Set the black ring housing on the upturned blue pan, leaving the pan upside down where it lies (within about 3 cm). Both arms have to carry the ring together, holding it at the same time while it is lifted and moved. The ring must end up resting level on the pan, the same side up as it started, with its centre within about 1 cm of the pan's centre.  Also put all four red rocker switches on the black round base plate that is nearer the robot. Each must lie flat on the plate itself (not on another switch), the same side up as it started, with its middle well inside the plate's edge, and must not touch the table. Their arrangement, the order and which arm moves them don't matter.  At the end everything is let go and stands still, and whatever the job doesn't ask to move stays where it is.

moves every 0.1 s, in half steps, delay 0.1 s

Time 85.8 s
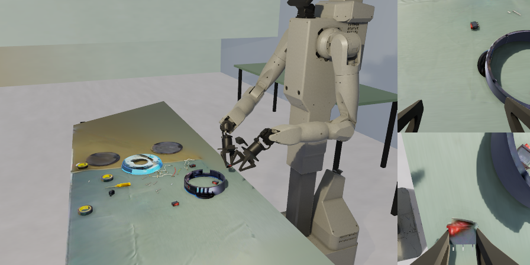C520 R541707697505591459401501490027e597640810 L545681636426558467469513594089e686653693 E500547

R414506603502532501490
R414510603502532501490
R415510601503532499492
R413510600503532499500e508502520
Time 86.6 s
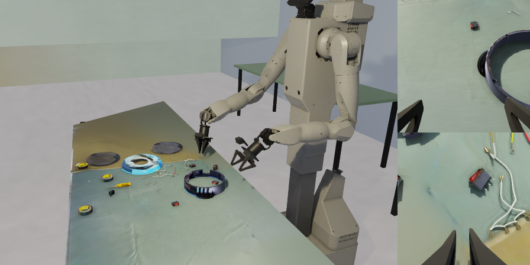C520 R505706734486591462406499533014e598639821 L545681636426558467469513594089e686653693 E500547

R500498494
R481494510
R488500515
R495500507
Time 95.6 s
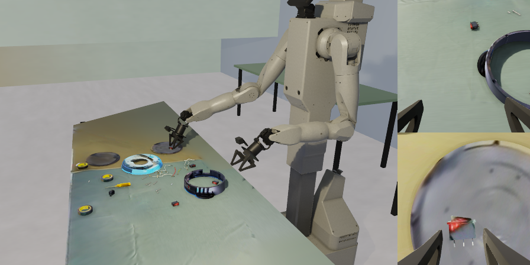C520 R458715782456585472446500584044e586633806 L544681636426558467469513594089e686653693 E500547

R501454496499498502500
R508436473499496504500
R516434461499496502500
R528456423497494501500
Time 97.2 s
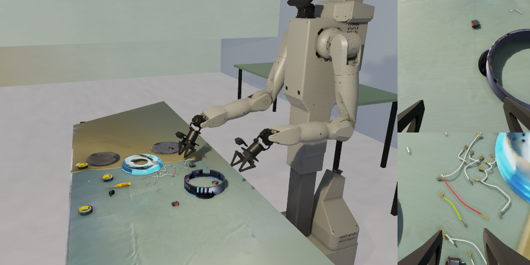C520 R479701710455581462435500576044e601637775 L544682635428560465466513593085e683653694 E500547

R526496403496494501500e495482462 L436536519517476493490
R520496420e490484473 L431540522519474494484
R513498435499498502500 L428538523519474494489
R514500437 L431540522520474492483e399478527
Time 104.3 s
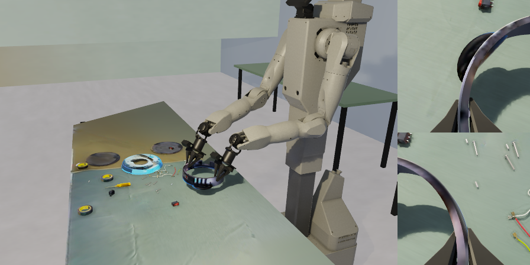C520 R486699676456579457431501573011e593632766 L521700641450576459436499577011e651648697 E500547

B519506497
B519506497
B519507497
B519507497
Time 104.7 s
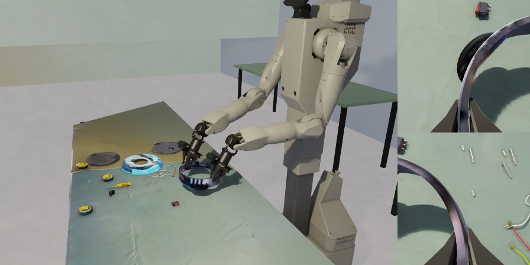C520 R482699674455579457432501573011e589632764 L516700639449576460437499577011e646648694 E500547

B518507498
B518506498
B518506497
B518506497
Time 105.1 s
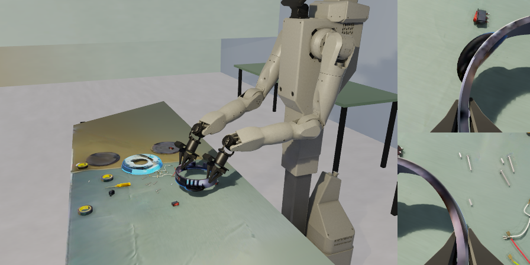C520 R477699672455579457432501573011e585632761 L512700636449576460437499578011e642648691 E500547

B519506497
B519507497
B519507497
B519507497
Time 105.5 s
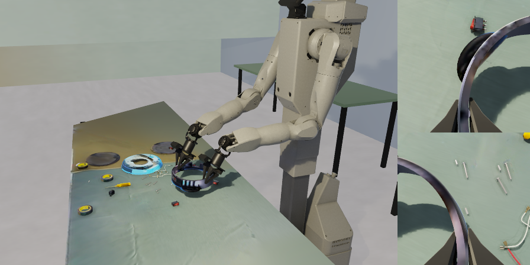C520 R473699670455579458433501574011e581632759 L507700634449576460438499578011e638648688 E500547

B519506498
B519506497
B518506497
B518506497
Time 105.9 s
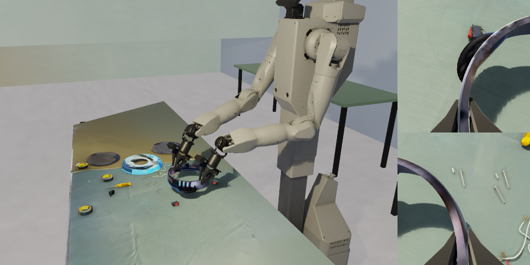C520 R468699668455579458433501574011e577632756 L502700632448576461438499579011e633648685 E500547

B518506497
B519507498
B519507498
B519507497
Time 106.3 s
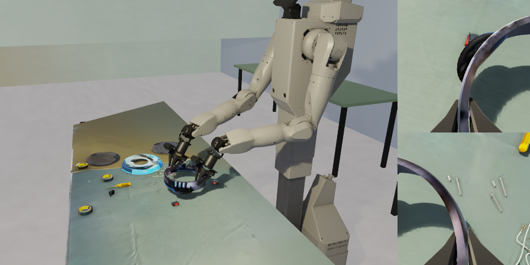C520 R464699666454579458433501575011e573632754 L498700630448576461439499579011e629648683 E500547

B519507497
B518506497
B518506497
B518506497
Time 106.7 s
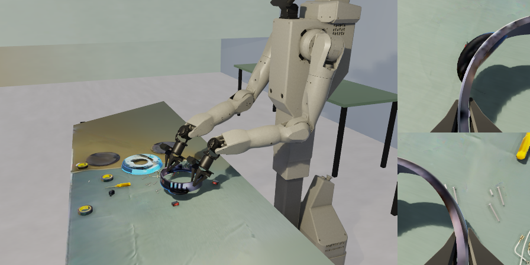C520 R459699664454579459434501575011e569632751 L493700628448576461439499579011e625648680 E500547

B519506497
B519506498
B519507498
B519507497
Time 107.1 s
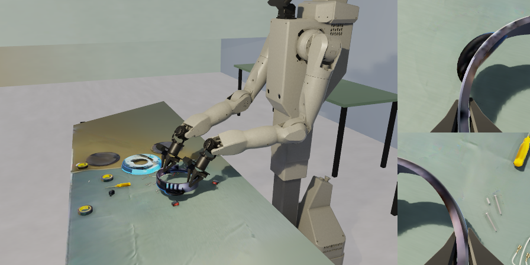C520 R455699663454579459434501575011e565632749 L488700626448576462440499580011e620648677 E500547

B518507497
B518506497
B518506497
B519506497
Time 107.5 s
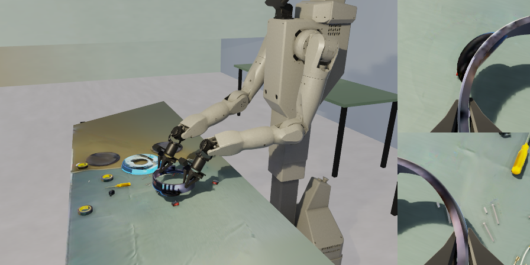C520 R450699661454579459435501576011e561632746 L483700624448576462440499580011e616648674 E500547

B519506497
B519507497
B519507498
B519507498
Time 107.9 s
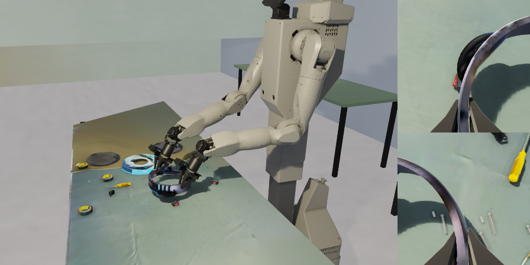C520 R446699659453579459435501576011e557632744 L479700622447576462441499580011e611648672 E500547

B518506497
B518506497
B518506497
B519506497
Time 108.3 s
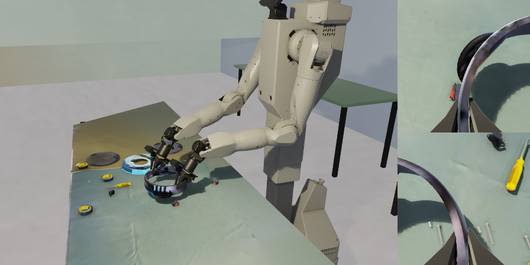C520 R441699657453579460436501577011e553632742 L474700621447576462441499581011e607648669 E500547

B519507497
B519507497
B519507498
B519507498
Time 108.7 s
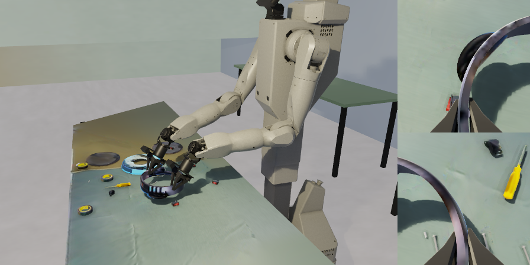C520 R437699656453579460436501577011e549632739 L469700619447576463442499581011e603648666 E500547

B518506497
B518506497
B518506497
B518506497
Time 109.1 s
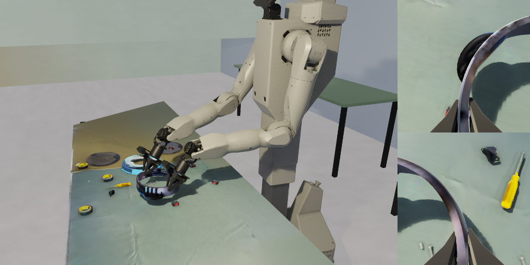C520 R432699654453579460437501577011e545632737 L464700617447576463442499581011e598648664 E500547

B519507497
B519507497
B519507498
B519506498
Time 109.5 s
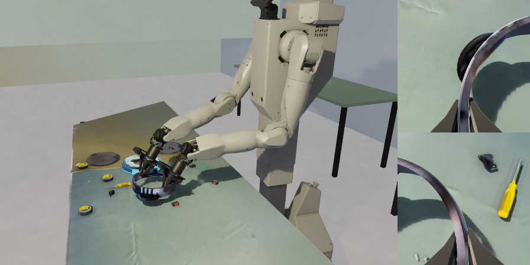C520 R428699653452579460437501578011e541632735 L460700615446576463443499582011e594648661 E500547

B518506497
B518506497
B518506497
B519507497
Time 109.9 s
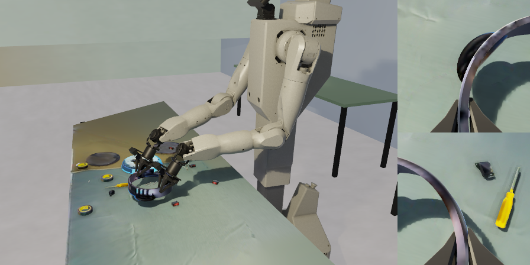C520 R423699651452579461438501578011e537632732 L455700613446576464443499582011e589648658 E500547

B519507497
B519507497
B519507498
B518506498
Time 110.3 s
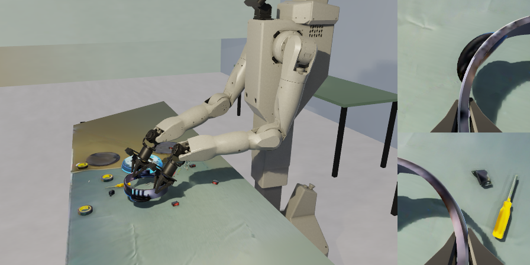C520 R418699649452579461438501579011e533632730 L450700611446576464443499582011e585648656 E500547

B518506497
B518506497
B519506497
B519507497
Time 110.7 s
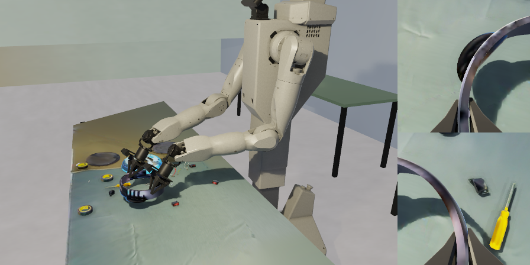C520 R414699648452579461439501579011e529632728 L445700610446576464444499583011e580648653 E500547

B519507497
B514505498
B509504499
B505502500
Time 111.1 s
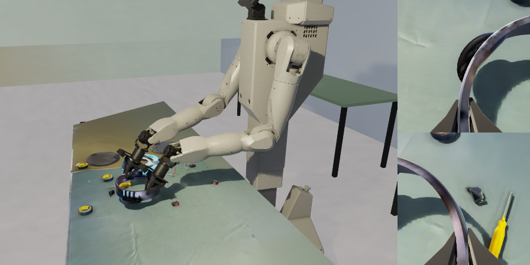C520 R410699646452579462439501579011e525632726 L441700608446576465444499583011e576648651 E500547

hold
hold
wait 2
R502500517500502500490 L497502514500504500490
R502500533500506500490 L491502527500508500490
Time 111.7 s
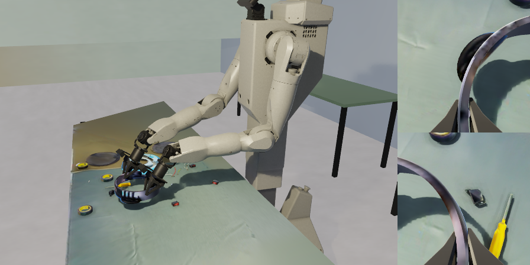C520 R409699646451579462439501579011e525632726 L440700608446576465445499583011e575649650 E500547

R506508569502514499490 L483502551500516500490
R509508591502520499490 L479504569500520500490e502500482
R512510612500524500490 L472506588500524500490e498500481
R513512621500526500490e549542570 L471508594502528500490
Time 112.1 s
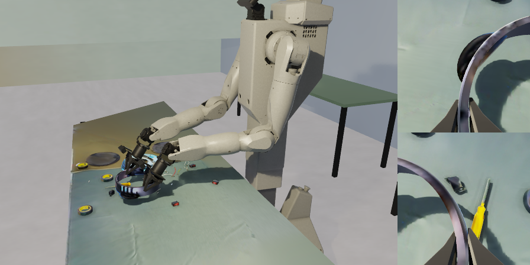C520 R410698659448579467448501585011e531637732 L437700618442575470453500588011e575648649 E500547

R515510621500526500490e547538567 L470508598502528499490
R514508625502524499490 L467504601502528499490
R515504623502526499490 L462500604502528500490
R518506620502526500490 L462502602502528500490
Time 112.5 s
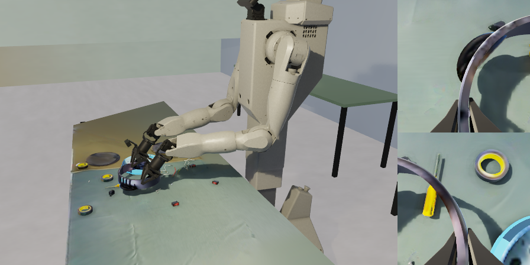C520 R412700683443579477464501593011e541644743 L431701638437576482471499596011e573648648 E500547

R518508618500526500490 L464502602500528498490e465488493
R519508616500526500490 L466504605500528498490e460486494
R519506614500526500490 L464504604500528498490
R520504610502526500490e539514534 L464504604502528499490
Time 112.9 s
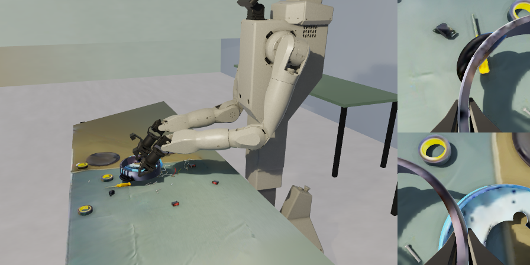C520 R414700707440579488483501598011e550648749 L425701659435576494490499599011e566645648 E500547

R518504610500528500490e535512535 L464502606500528500490
R516502611500526500490 L463500610500526500490
R518502610500526500490 L462500612500526500490
R519502608500526500490 L464500613500528500490e437466520
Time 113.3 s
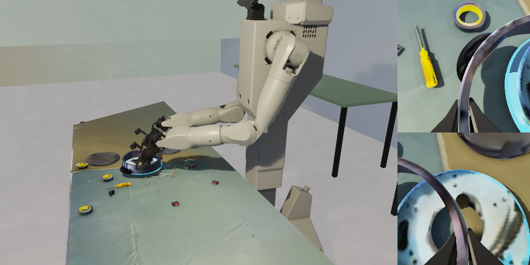C520 R417700729439579500501501600011e557650755 L418702680435576507509499600011e557641651 E500547

R517502591500524500490 L468500597500524500490e440466516
R515502574500520500490 L472500582500520498490
R509500547500512500490e509502523 L482500555500512498490
R505502532e504500534 L491500539
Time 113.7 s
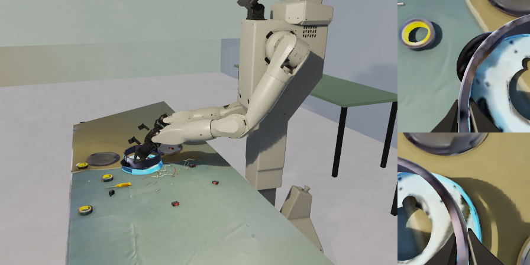C520 R420700748440579510517500599011e560651757 L413702699437575517524498597011e548636656 E500547

R502502519 L497502520
R504504507 L500502510
R504504499
R505504497
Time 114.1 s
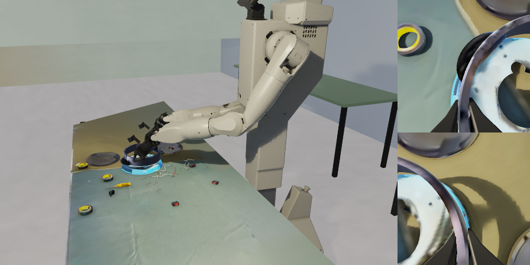C520 R420700751440579511518500598011e560651761 L412702703437576517525499597011e546634658 E500547

R505504497
R505504497
R505504497
R505502497
R503502497
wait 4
R498508493 L495506497
R492514490 L491512494
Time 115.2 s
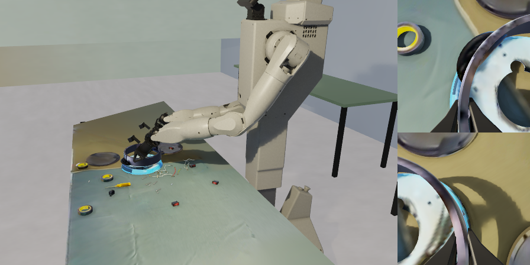C520 R420700751440579511518500598011e561651761 L413702703437576518525498597011e546634658 E500547

R490516489 L492516492
R490512491 L492514492
R495512495e491498518 L494512499
R496510499e492498523 L496508501
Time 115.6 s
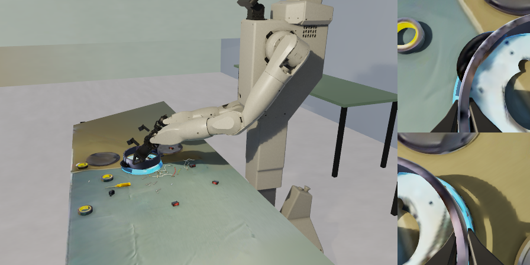C520 R419704750440579511518500598011e560651760 L412706701438576518525498597011e544633658 E500547

R497506505 L497502503e492494492
R497502503 L497498505e494496490
R497498497
R497500495
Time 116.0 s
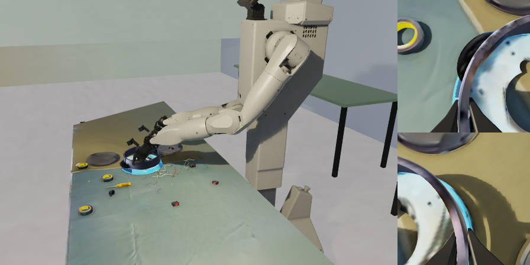C520 R419704750439579511518500598011e559651763 L411706702437576517525499597011e543632658 E500547

R499500496
hold
hold
R499504498 L500504500
R498506500 L500506500
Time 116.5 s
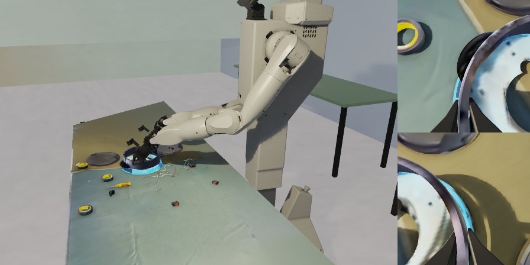C520 R419704750439579511518500598011e559651763 L411706701437576517525499597011e543632658 E500547

R498502500500500502531 L500504500500500500531
R500502500500500502531 L501502502500500500531
R500500500500500500525e498498518 L504502507500500498525
R500500498500500500506e497498520 L510502525505504497506
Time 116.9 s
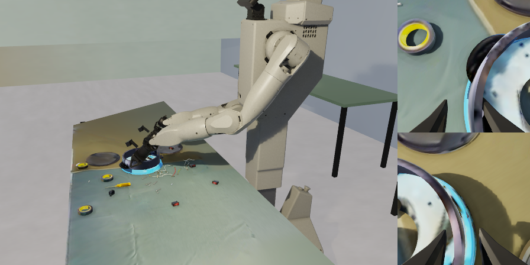C520 R419705750440579511518500598038e559651763 L410707697436575514523501597038e542632657 E500547

R496476499 L510480533505504497500e501502486
R496454499 L508460525e504504474
R505444489500484502500 L504426507504500501500
R513446481498466501500 L502408484501494502500
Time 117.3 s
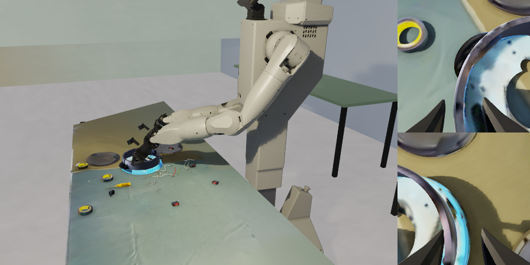C520 R419700751439579510516500599040e559650767 L411702700437576515524500597041e544633654 E500547

R527464492500462500500e510484620 L527440447501490502500
R533478510504466501500e508476629 L552476422502490500500
R539488499504462501500e508470628 L574512392502488499500
R548496489502460500500e508464621 L580522375501486496500
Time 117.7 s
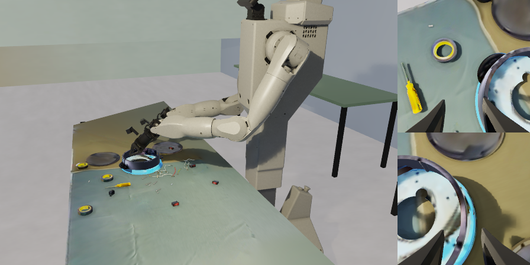C520 R422693747438578495493501600040e560647784 L413687687433573511516501599041e551637644 E500547

R551498486502460500500e505458614 L575510370500484498500
R548500489502462500500e498454609 L569500379502486500500
R545502492502462500500 L569500387502486500500e578514424
R543500494502464500500 L569500387502486500500e576508426
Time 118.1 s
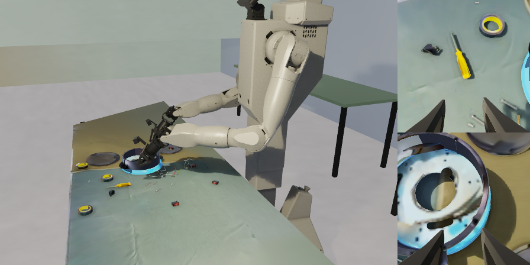C520 R432693743442578478466501594040e561640803 L426688659432573502503501600041e568643629 E500547

R545500492502464500500 L568498383501486502500
R546502489500462502500 L565498376500486502500
R551504486500460500500e477438579 L572506382500486500500
R552504490502460500500e472438571 L569502385502486500500
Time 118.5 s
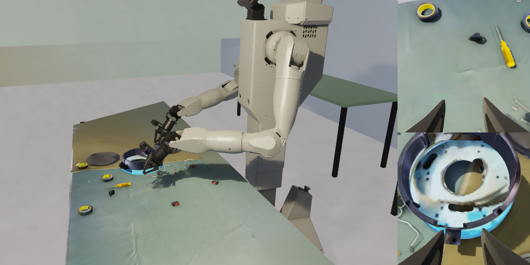C520 R441693739450578462442502581040e559631818 L437686633431572493492501600041e581643616 E500547

R552502488501454502505 L569500387502486500500
R546494487501450504505 L567500387502486500500e569482437
R558504483503444503500 L565498386502486500500e567476434
R567510477505440503500 L564496380500488500500
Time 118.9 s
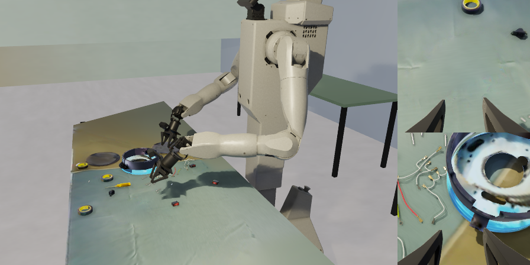C520 R454694734466578447417502556044e554621829 L449684609431571486480500598041e594641605 E500547

R570514476510440502500 L565496378500486502500
R568516473516442502500 L567500385501486502500
R567520469518440502500 L567504393504488501500
R566520467516440502500 L567506393502488499500
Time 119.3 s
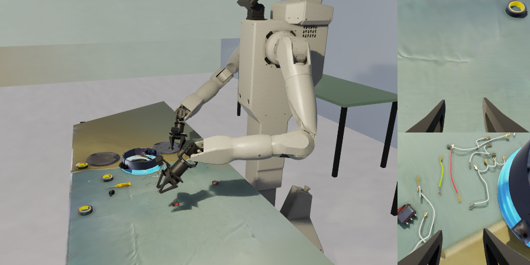C520 R471700730491583445401498514044e547614832 L460682581431569477469501595041e606636594 E500547

R563524468516440502500 L559502401502488500500
R564528466514440501500 L552502412502488500500
R558524465512448501505 L538508445502494499500
R551522467510454500505 L526512471502498499500
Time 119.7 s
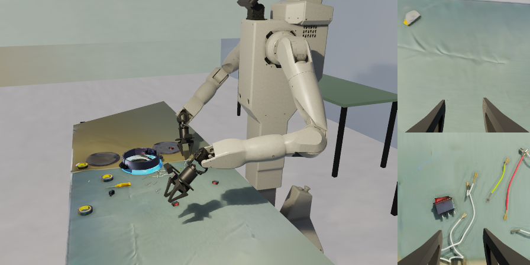C520 R486706724513589457405499469045e539614828 L470679560433567470460501592041e614632588 E500547

R534514479506468499500 L511510498
R518508484502482500500 L506510510
R508504492500494500500e501508494 L503510513
R506504499e504506499 L503508513
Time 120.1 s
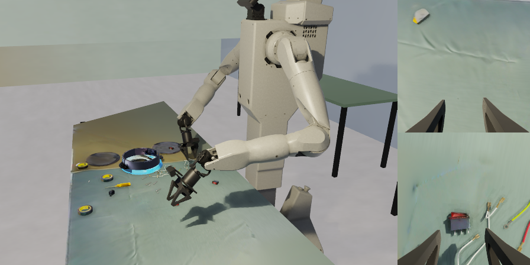C520 R492708720520591465413500450048e535616824 L472680556433568469459501591041e616630587 E500547

R508504500 L502506509
R516508500 L500504508
R514508501 L499502506
R506504501
